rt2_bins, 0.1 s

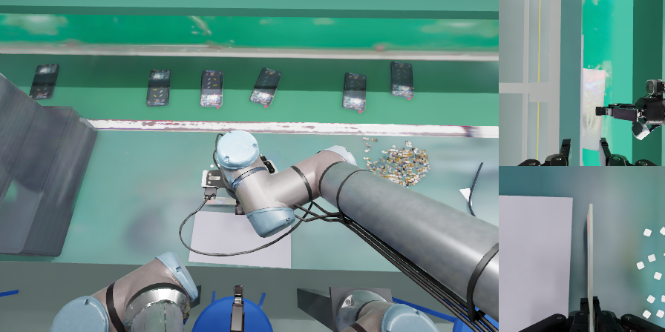R 307 22 56, -2 0 -100, 100 0 -2, 6. L 66 23 5, 100 0 1, -1 0 100, 32. Camera 104 -7 765, 40 1 -92, 2 -100 0

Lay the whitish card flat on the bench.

0 128 128 128 128 128 128 255 130 128 128 128 128 128 161
